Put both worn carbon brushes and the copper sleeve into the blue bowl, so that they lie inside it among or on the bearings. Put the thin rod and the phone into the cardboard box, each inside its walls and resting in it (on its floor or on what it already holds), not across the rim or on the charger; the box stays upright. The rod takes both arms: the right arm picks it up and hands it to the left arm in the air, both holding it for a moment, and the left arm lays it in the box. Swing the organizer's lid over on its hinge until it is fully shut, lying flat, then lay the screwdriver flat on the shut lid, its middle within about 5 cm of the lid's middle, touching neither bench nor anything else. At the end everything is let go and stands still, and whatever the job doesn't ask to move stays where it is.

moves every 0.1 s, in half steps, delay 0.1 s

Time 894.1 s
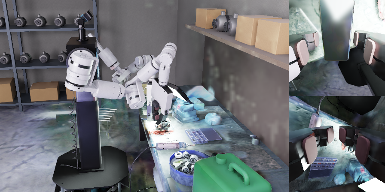C519 R522682647493594535453466582026e485630651 L514722753500600500475500403102e464650806

L500500500500500500476
L500498500500500500477
hold
L500500500500500500505
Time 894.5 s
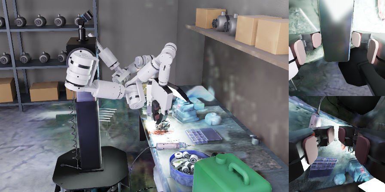C519 R522682647493594535453466582024e485630651 L514722753500600500475500403077e464651805

L492500501500486500500
L486500502500474500500
L488502500500484500506
L490500501500484500500
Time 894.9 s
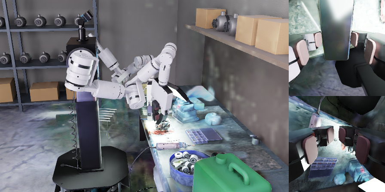C519 R522682647493594535453466582023e485630651 L512722753500600501486501401076e463653805

L488500500500478500500
L486502498500480500500
L488500498500484500500
L488500500500486502500
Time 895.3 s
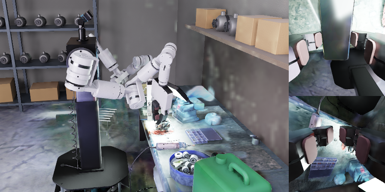C519 R522682647493594535453466582023e485630651 L510722754501600501501501400077e461655803

L490500501500486502500
L492500499500488500500
L492500499500492500500
L492500499500492500500e499502508
